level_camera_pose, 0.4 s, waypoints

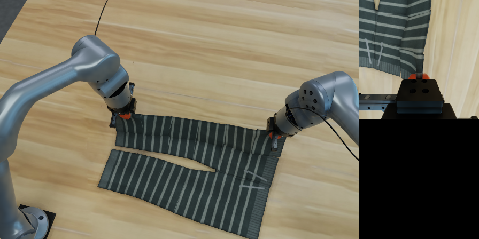R 256 784 293, 1 99 15, 12 -15 98, 12. L -150 799 356, 1 100 10, 12 -10 99, 12. Camera 918, 0 92 39, 100 0 0
R564696323501599515512485598012 L463700339501600510512490599012

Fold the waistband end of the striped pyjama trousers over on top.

R565700329501599514513486598000 L464703344501600510511490599000
